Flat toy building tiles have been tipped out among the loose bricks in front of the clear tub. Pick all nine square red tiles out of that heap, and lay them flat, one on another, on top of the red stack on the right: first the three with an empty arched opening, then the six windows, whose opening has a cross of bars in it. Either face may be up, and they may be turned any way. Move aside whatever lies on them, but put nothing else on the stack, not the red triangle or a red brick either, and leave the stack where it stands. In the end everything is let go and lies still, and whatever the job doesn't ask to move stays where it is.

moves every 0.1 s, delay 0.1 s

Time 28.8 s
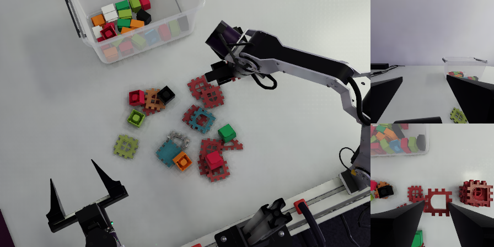C574 R529826378490596524593501536046 L440796313456506590590500544088

R534495522501510501490
R523496515501507501490
R522499515501503500490
R526502517
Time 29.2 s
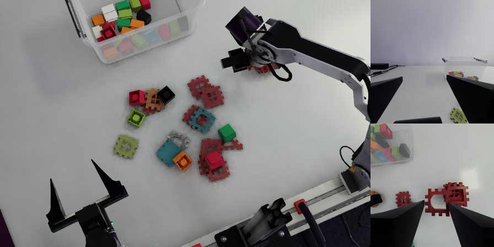C574 R538825384492596526596501528046 L440796313456506590590500544088

R529503519
R521510513
R512516508
R506514502
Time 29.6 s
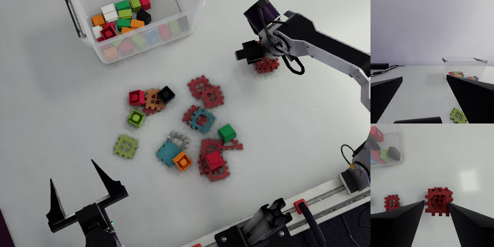C574 R546827389491596527596501528046 L440796313456506590590500544088

R503508500
R501504499499501500514
R500503500500500500513
R500496500500500500508
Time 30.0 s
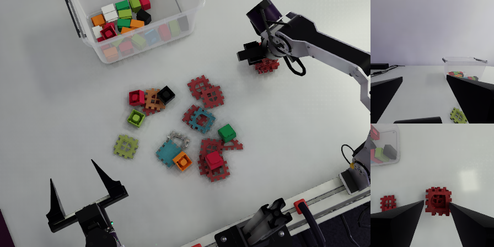C574 R547829389491596527596501528057 L440796313456506590590500544088

R501489500
R497479495
R492470492
R492477494
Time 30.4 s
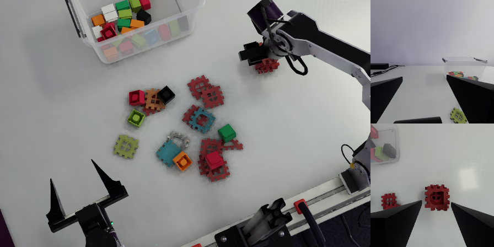C574 R547824387493597525596500527057 L440796313456506590590500544088

R494488498
R498496500
hold
hold
